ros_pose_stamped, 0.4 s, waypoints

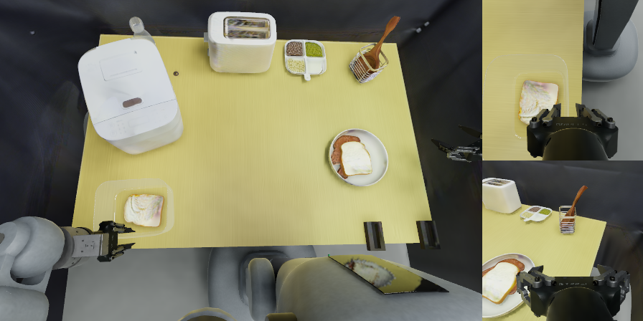R 414 -457 165, 73 32 -60, 41 -91 1, 102. L 127 450 95, 4 -25 -97, -100 -5 -3, 29. Camera 147 197 846, 26 -6 -96, -2 -100 6
right_pose: {position: {x: 0.4145, y: -0.4573, z: 0.1650}, orientation: {x: -0.876, y: -0.188, z: -0.435, w: 0.090}}
right_gripper: {position: 0.1018}
left_pose: {position: {x: 0.1267, y: 0.4498, z: 0.0950}, orientation: {x: 0.717, y: -0.685, z: 0.103, w: 0.078}}
left_gripper: {position: 0.0289}

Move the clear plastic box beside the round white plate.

left_pose: {position: {x: 0.1283, y: 0.4484, z: 0.0875}, orientation: {x: 0.718, y: -0.683, z: 0.105, w: 0.077}}
left_gripper: {position: 0.0169}
